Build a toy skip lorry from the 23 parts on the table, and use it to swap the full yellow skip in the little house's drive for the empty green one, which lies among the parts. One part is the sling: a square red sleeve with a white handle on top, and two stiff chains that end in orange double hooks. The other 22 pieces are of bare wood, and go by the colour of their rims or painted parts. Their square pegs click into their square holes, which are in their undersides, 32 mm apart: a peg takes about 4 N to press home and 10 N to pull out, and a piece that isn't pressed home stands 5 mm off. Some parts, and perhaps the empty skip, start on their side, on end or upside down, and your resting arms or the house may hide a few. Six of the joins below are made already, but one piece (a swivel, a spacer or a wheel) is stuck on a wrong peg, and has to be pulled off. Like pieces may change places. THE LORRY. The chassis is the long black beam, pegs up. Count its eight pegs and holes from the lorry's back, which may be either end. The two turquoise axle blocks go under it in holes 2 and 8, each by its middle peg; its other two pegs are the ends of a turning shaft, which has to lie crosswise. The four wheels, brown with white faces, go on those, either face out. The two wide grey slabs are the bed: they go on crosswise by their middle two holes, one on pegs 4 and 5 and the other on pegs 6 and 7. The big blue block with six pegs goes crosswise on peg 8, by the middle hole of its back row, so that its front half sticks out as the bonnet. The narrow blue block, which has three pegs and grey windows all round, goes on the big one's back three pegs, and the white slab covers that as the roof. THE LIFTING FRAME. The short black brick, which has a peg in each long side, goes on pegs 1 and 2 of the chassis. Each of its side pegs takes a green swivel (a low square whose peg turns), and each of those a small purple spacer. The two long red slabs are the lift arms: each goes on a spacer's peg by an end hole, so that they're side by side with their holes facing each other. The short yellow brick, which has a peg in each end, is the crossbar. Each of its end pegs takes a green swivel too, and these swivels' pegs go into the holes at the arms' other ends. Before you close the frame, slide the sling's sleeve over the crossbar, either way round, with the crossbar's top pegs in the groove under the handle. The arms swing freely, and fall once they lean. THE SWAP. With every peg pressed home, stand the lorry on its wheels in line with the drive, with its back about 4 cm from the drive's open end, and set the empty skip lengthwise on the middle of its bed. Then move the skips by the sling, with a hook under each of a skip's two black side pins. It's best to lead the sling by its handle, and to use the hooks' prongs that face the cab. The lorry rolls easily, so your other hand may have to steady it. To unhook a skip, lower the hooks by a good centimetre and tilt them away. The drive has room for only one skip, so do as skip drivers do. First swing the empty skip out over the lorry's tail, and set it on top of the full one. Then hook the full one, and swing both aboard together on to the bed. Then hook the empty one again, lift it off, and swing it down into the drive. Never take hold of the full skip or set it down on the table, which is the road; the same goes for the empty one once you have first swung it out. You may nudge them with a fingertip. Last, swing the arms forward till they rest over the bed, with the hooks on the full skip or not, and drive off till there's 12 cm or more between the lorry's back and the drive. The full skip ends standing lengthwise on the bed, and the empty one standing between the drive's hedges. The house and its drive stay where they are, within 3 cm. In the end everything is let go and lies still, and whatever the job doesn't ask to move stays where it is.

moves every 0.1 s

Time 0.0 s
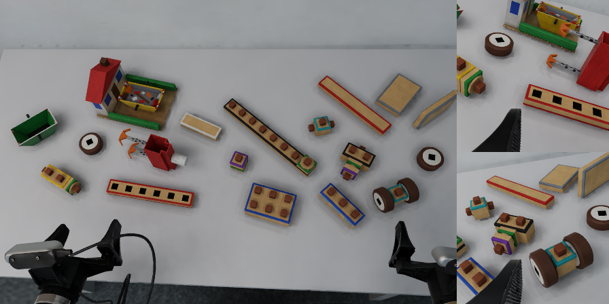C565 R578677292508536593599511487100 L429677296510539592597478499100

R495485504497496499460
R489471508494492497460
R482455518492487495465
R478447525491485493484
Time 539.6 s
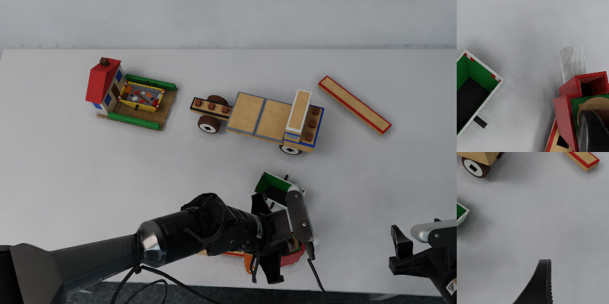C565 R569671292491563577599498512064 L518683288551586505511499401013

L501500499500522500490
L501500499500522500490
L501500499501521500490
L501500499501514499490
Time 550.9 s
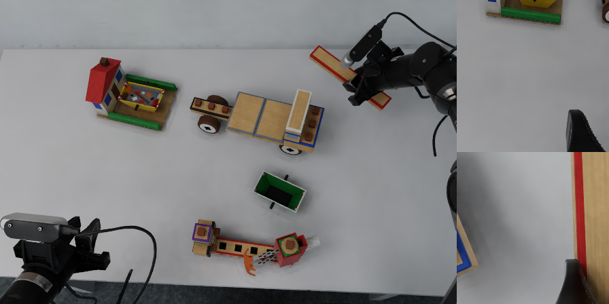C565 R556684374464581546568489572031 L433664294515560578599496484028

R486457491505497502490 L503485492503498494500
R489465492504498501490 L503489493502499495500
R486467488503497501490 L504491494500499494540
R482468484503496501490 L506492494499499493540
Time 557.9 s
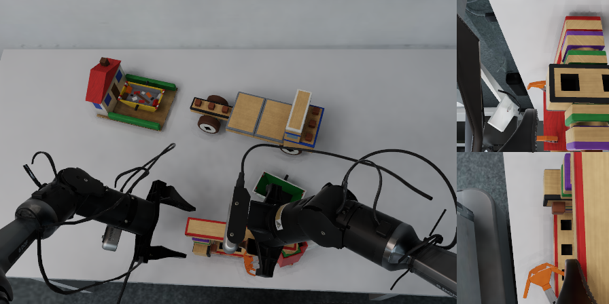C565 R499676290451587510516498599031 L472688294570570489516499599081

L509512501
L507512502
L507511502
L507512501
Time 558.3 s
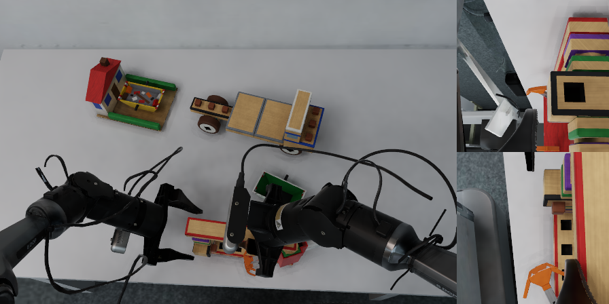C565 R499676290451587510516498599031 L475691294571570489516499599081

L504509501
L504509501
L504509501
L505510500
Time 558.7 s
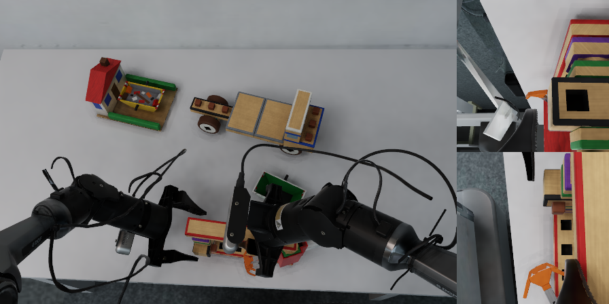C565 R499676290451587510516498599031 L476693293571570490516499599081

L505511500
L504509501500500502460
L502506501500500502460
L500504502500500502460
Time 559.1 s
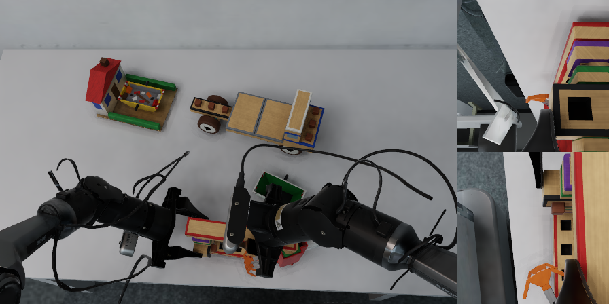C565 R499676290451587510516498599031 L478694293570570490516499599063

L500504502500500501460
L500504502500500501460
L500504502500500502460
L500504501
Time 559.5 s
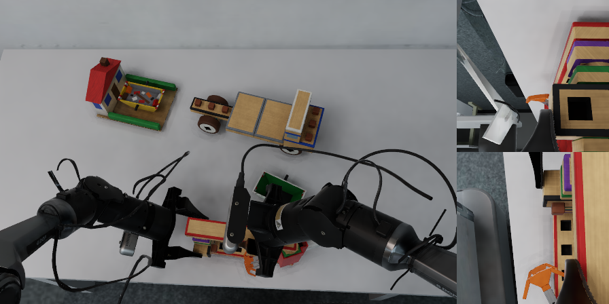C565 R499676290451587510516498599031 L478694293570570489516499599063

L500504502
L500504502
L499504502
L499504502
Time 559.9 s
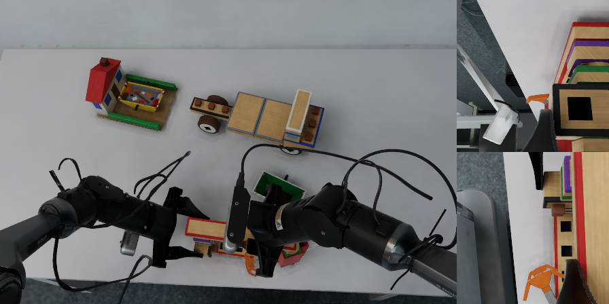C565 R499677290451587510516498599031 L478694293570570489516499599063

L499503501
L499503501
L499503501
R501503501 L499503501
R501505501500501500490 L499503501
R501507501499501499490 L499503501
R501507501 L499503501
R501507501 L499503501
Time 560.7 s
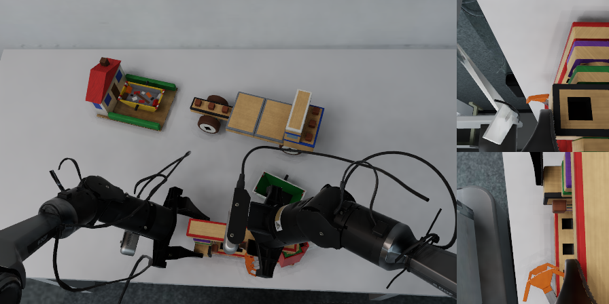C565 R499679290452587509517499599031 L478694293570570489516499599063

R501506500 L499503501
R500505501 L499503501
R500504501 L499503501
R501503501 L499503501
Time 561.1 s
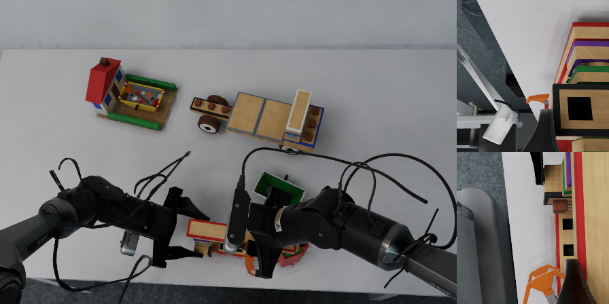C565 R499680290452587509517499599031 L478694293570570489516499599063

R501503500 L499503501
R501503501 L499503501
R502503500 L499503501
R502503500 L499503501
R502503501 L499503501
R501503501 L499503501
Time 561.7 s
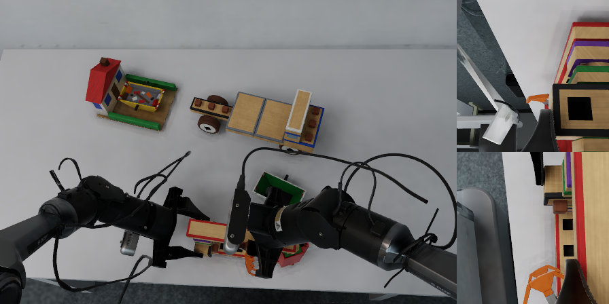C565 R499680290452587509517499599031 L478694293570570489516499599063

R501503500 L499503501
R501501500 L499503501
R501499500 L499503501
L499503501
L499503501
L499503501
L499503501
L499503501
L499503501
L499503501
L499503501
L499503501
R501499499 L499503501
L499503501
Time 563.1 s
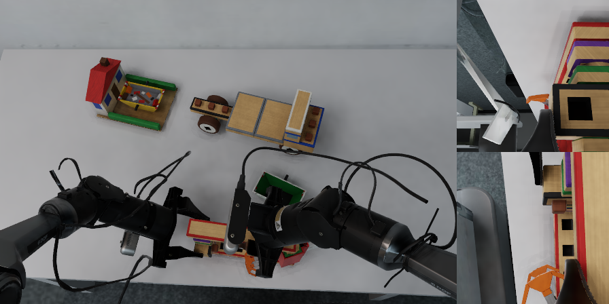C565 R499680290452587509517499599031 L478694293570570489516499599063

L499503501
L499503501
L499503501
L499503501
L499503501
L499503501
L499503501
R501501499 L499503501
R502503498 L499503501
R502503498 L499503501
R502503498 L499503501
R502503498 L499503501
R502503498 L499503501
R502503498 L499503501
R502503498 L499503501
R502503499 L499503501
R501503499 L499503501
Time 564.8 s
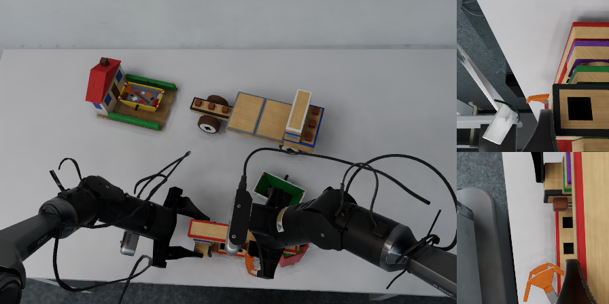C565 R499680290452587509517499599031 L478694293570570489516499599063

R501502499 L499503501
R501502499 L499503501
R501502499 L499503501
R500502500 L499503501
R500502500 L499503501
L499503501
L499503501
L499503501
L499503501
R499500501 L499503501
R498499501500499500490 L499503501
R498499501 L499503501
R498499501 L499503501
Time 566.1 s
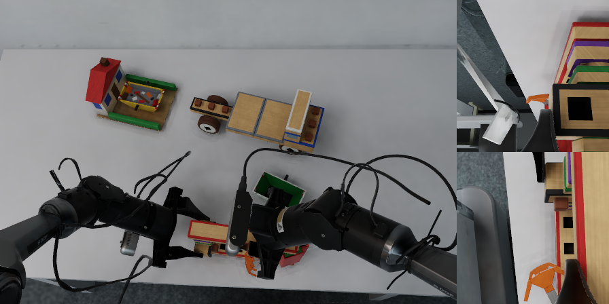C565 R499680290451587509516499599031 L478694293570570489516499599063

R499499502 L499503501
R499499502 L499503501
R499499502 L499503501
R499499502 L499503501
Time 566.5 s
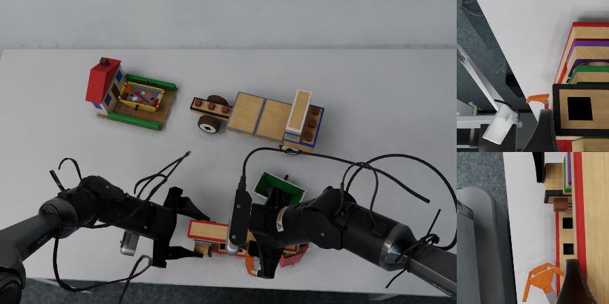C565 R499680290451587509516498599031 L478694293570570489516499599063

R499499501 L499503501
L499503501
L499503501
L499503501
L499503501
R499498500 L499503501
R499498500 L499503501
R500498499 L499503501
R500498499 L499503501
R499498499 L499503501
R499498499 L499503501
R499498499 L499503501
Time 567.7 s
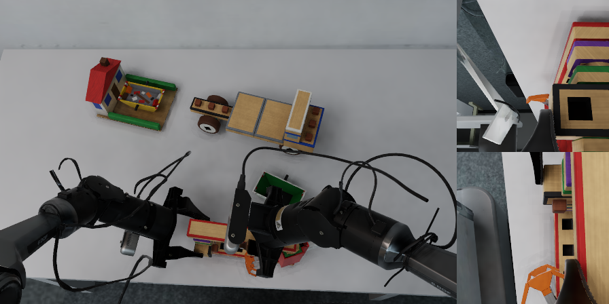C565 R499680290452587509516499599031 L478694293570570489516499599063

R499498499 L499503501
L499503501
L499503501
L499503501
L499503501
R500499500 L499503501
R501499499 L499503501
L499503501
L499503501
L499503501
L499503501
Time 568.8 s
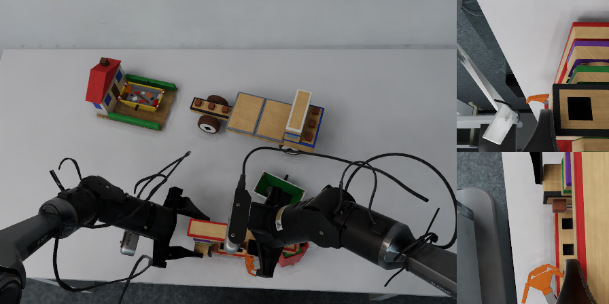C565 R499680290452587509517499599031 L478694293570570489516499599063

L499503501
L499503501
L499503501
L499503501
L499503501
L499503501
R499502500 L499503501
R499504501 L499503501
R499503501 L499503501
R499503501 L499503501
R499503501 L499503501
R499503501 L499503501
R499503501 L499503501
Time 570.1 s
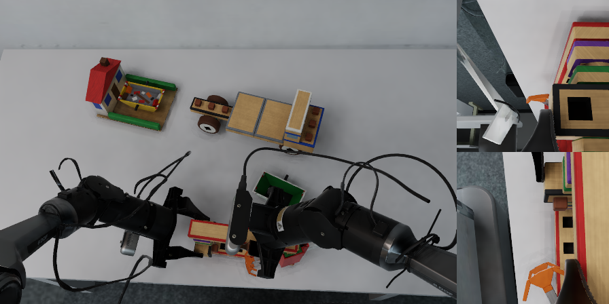C565 R499680290452587509516499599031 L478694293570570489516499599063

R500503500 L499503501
R500503500 L499503501
R500503500 L499503501
R500502500 L499503501
R499500501 L499503501
R497498502 L499503501
R497498502 L499503501
R497498502 L499503501
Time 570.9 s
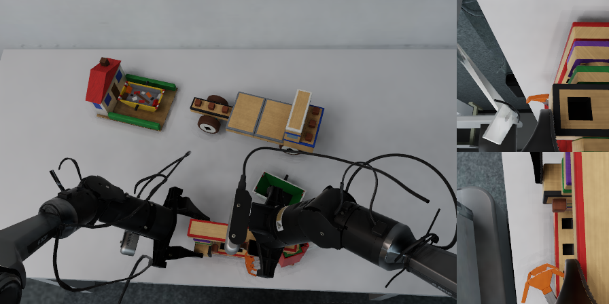C565 R499680290452587509517499599031 L478694293570570489516499599063

R498499501 L499503501
R498499501 L499503501
R499498500 L499503501
R499499500 L499503501
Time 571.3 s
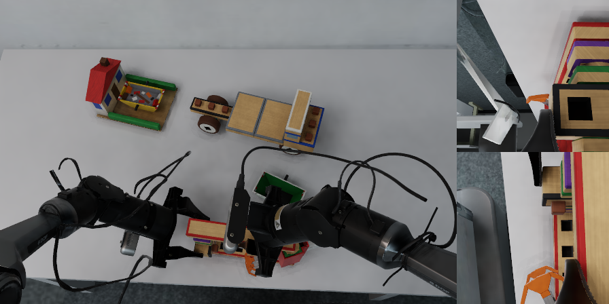C565 R498680291451587509516499599031 L478694293570570489516499599063

L499503501
L499503501
L499503501
L499503501
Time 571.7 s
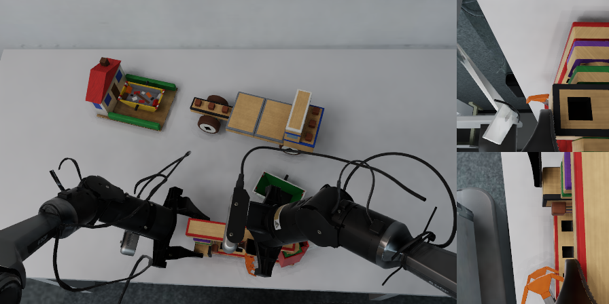C565 R498680291452587509517499599031 L478694293570570489516499599063

R500496500 L499503501
R500494500 L499503501
R500494501 L499503501
R499495502 L499503501
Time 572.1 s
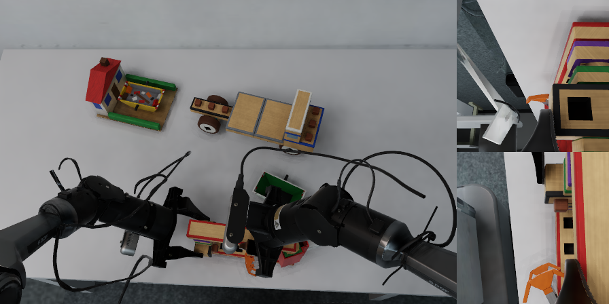C565 R499679290453588508516500599031 L478694293570570489516499599063

R500495501 L499503501
R502495500 L499503501
R501496500 L499503501
R501496500 L499503501
R501496501 L499503501
R501496501 L499503501
R501496500 L499503501
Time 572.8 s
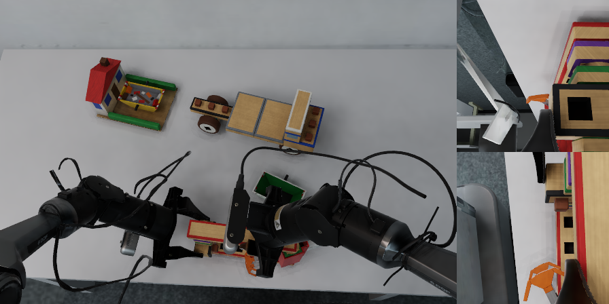C565 R499679290453588508516500599031 L478694293570570489516499599063

R501496501 L499503501
R500498501 L499503501
R500499502 L499503501
L499503501
R499499501 L499503501
L499503501
L499503501
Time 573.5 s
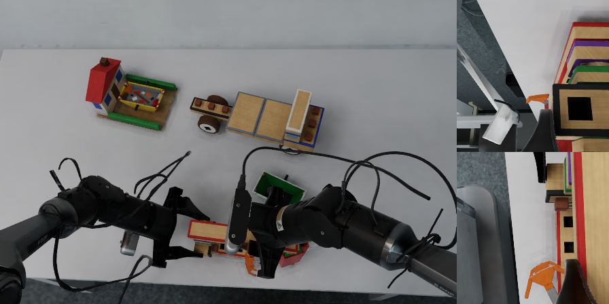C565 R499679290452587508516499599031 L478694293570570489516499599063

L499503501
L499503501
L499503501
L499503501
R500501501500501501490 L499503501
R500503502 L499503501
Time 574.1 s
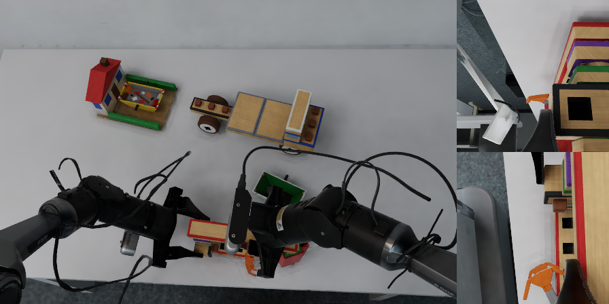C565 R499679290452587509516499599031 L478694293570570489516499599063

R500504502 L499503501
R499504501 L499503501
R499505501 L499503501
R500506501 L499503501
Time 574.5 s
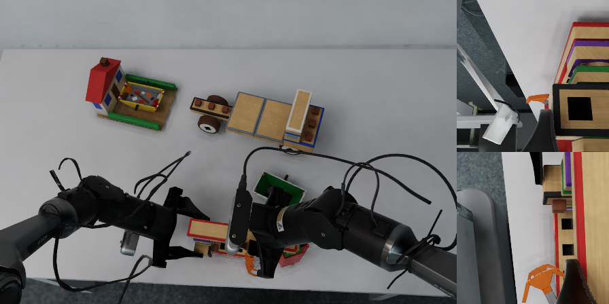C565 R499679290451587510517498599031 L478694293570570489516499599063

R500505501 L499503501
R500504501 L499503501
R500504501 L499503501
R500504500 L499503501
R500504500 L499503501
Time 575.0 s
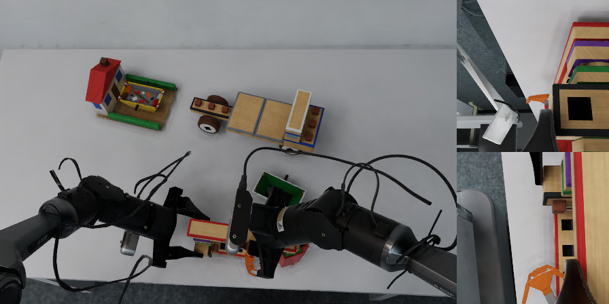C565 R499680290451586510517498599031 L478694293570570489516499599063

R500504500 L499503501
R500504500 L499503501
R500503500 L499503501
R500503500 L499503501
R499497500500500500490 L499503501
R498490499501500501490 L499503501
R498491499 L499503501
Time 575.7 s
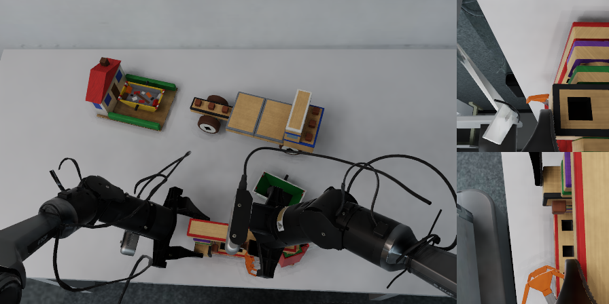C565 R499680290450586510517499599031 L478694293570570489516499599063

R498492499 L499503501
R499491500500499500490 L499503501
R499491499 L499503501
R499492498 L499503501
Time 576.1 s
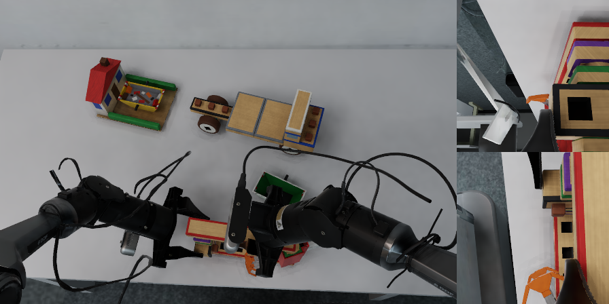C565 R499679290450586510517499599031 L478694293570570489516499599063

R500494498 L499503501
R500496499 L499503501
R500496499 L499503501
R500497500 L499503501
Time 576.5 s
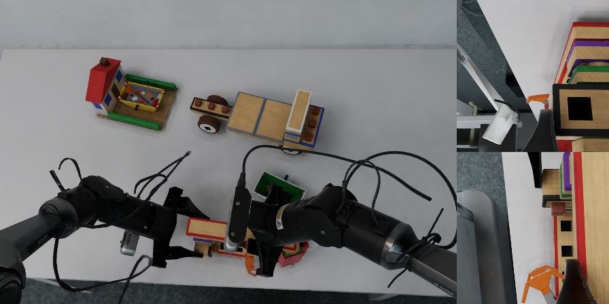C565 R499678290451587509517499599031 L478694293570570489516499599063

R500498500 L499503501
L499503501
L499503501
L499503501
L499503501
R500503500499500499490 L499503501
R501506499 L499503501
R501506499 L499503501
R501508499 L499503501
R501509499 L499503501
R501510499 L499503501
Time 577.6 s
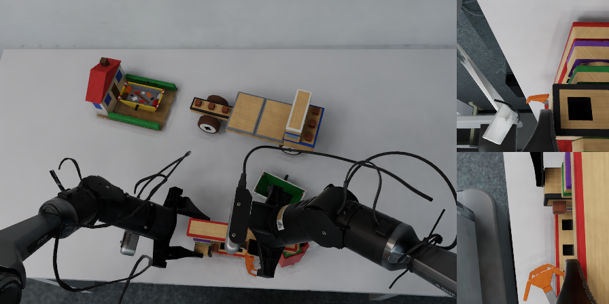C565 R499678290451587509516499599031 L478694293570570489516499599063

R500510500 L499503501
R499509501 L499503501
R499507501 L499503501
R499507501 L499503501
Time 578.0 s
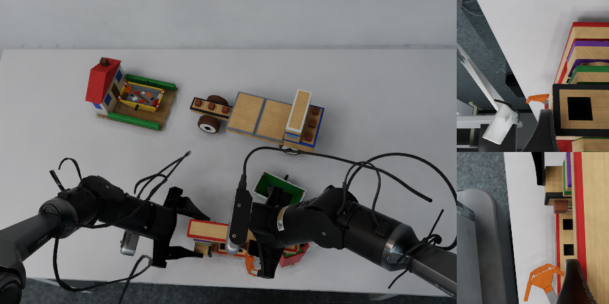C565 R499679290451587509516499599031 L478694293570570489516499599063

R499507501 L499503501
R500507501 L499503501
R500505500 L499503501
R500503500 L499503501
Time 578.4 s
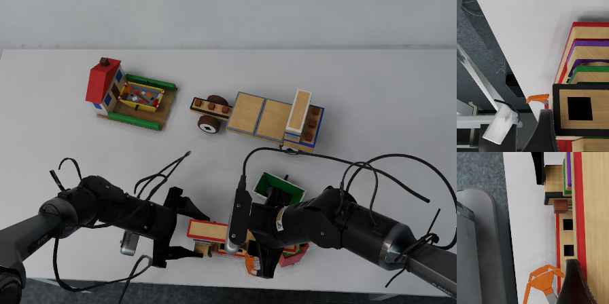C565 R499680290451587509516499599031 L478694293570570489516499599063

R500503500 L499503501
R500503500 L499503501
R501502500 L499503501
R501503499 L499503501
R501502499 L499503501
R501502499 L499503501
R501502500 L499503501
R501502500 L499503501
R501502500 L499503501
R501502499 L499503501
R501500499 L499503501
R501499499 L499503501
L499503501
L499503501
L499503501
L499503501
L499503501
L499503501
L499503501
L499503501
L499503501
R500498499 L499503501
R501498499 L499503501
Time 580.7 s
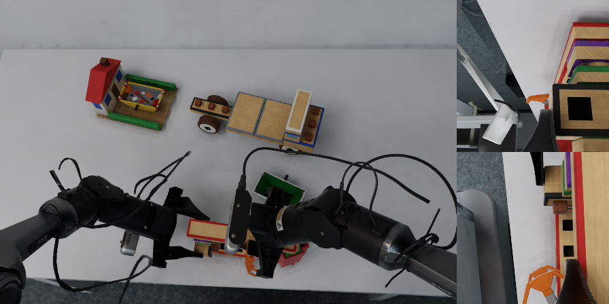C565 R499680290451587509517499599031 L478694293570570489516499599063

R500498500 L499503501
R500498500 L499503501
R500498500 L499503501
R500498500 L499503501
R500498500 L499503501
R500498500 L499503501
L499503501
L499503501
L499503501
L499503501
L499503501
L499503501
L499503501
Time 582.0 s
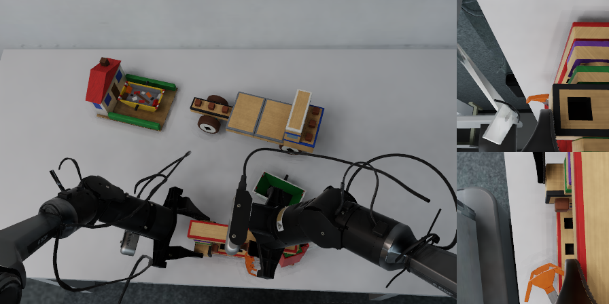C565 R499680290451587508516500599031 L478694293570570489516499599063

L499503501
L499503501
R499501501 L499503501
R499502502 L499503501
R499502502 L499503501
R499502502 L499503501
R499502502 L499503501
R499502502 L499503501
R499502502 L499503501
R499502501 L499503501
R499502501 L499503501
R499502501 L499503501
R499502501 L499503501
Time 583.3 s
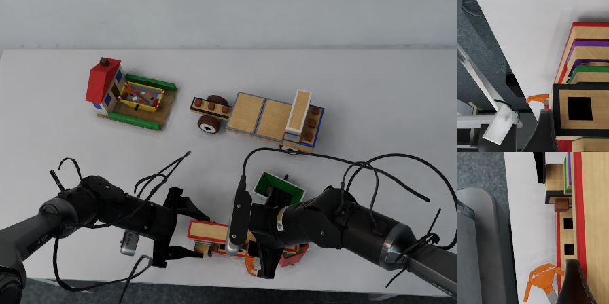C565 R499680290451587509516499599031 L478694293570570489516499599063

R499502501 L499503501
L499503501
L499503501
L499503501
L499503501
R502502500 L499503501
R503502499 L499503501
R503502499 L499503501
R503502499 L499503501
R503502499 L499503501
R503503499 L499503501
R503502499 L499503501
R502502499 L499503501
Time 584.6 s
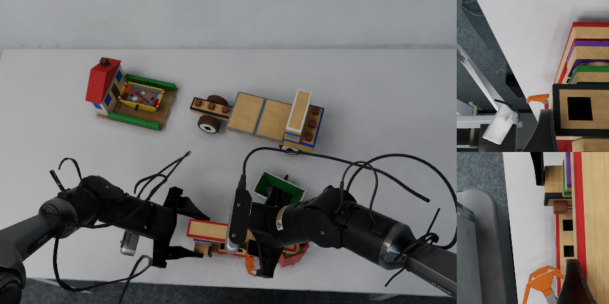C565 R499680290451587509516499599031 L478694293570570489516499599063

R502502499 L499503501
R502502499 L499503501
R502500499 L499503501
R501498500 L499503501
L499503501
L499503501
L499503501
L499503501
L499503501
L499503501
L499503501
L499503501
L499503501
L499503501
R500499499 L499503501
R500499498 L499503501
R500500498 L499503501
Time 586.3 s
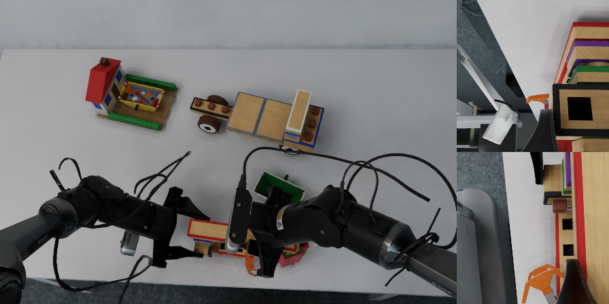C565 R499680290451587509516499599031 L478694293570570489516499599063

R500500498 L499503501
R500500498 L499503501
R501500497 L499503501
R501500497 L499503501
R500500498 L499503501
L499503501
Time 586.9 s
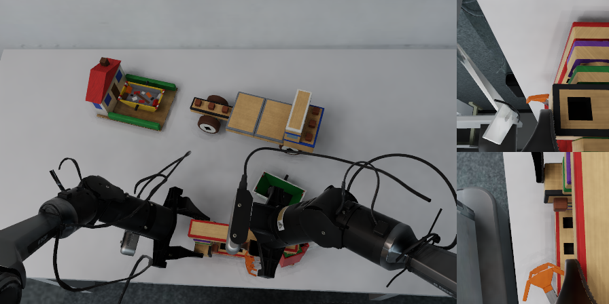C565 R499680290451587509517499599031 L478694293570570489516499599063

L499503501
R500497500 L499503501
R500493501 L499503501
R500493501 L499503501
R498494501 L499503501
R497495502 L499503501
